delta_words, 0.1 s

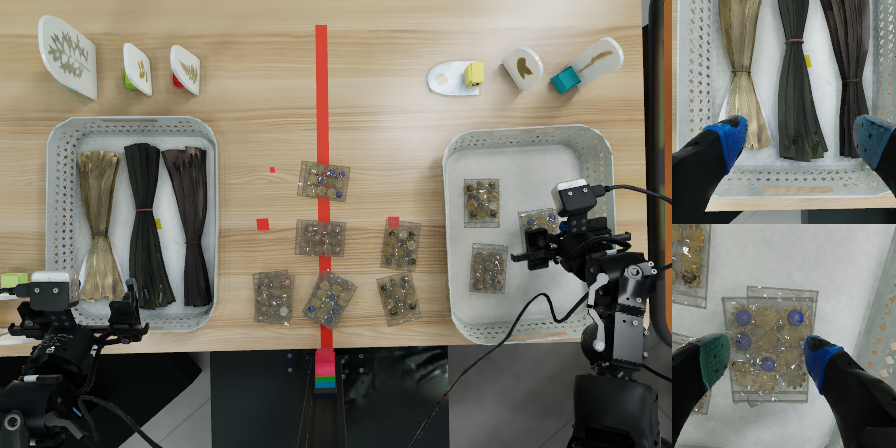R 342 801 -11, -4 96 28, 98 -1 19, 47. L -306 702 -84, 0 82 57, 100 -1 0, 69. Camera 855, 1 100 0, 100 -1 0

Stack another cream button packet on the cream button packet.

R right 3 down 7 away 2 tipleft 1 close 44 L right 0 tipaway 0 open 1
